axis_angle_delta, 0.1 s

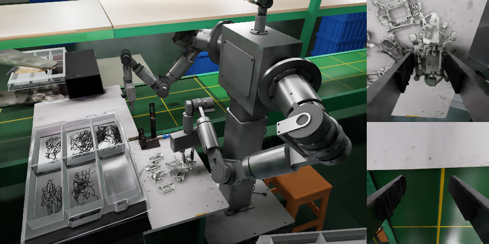R 413 -533 107, 1 0 -100, -2 -100 0, 56. L 242 2 73, 0 0 -100, -100 -8 0, 39. Camera 608 947 985, -28 -78 -56, -94 34 0

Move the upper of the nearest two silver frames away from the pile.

right gripper: 5.7
left position: -0.7 3.6 -0.4; rotation: 0.00 0.99 -0.16 3.0; gripper: 2.6
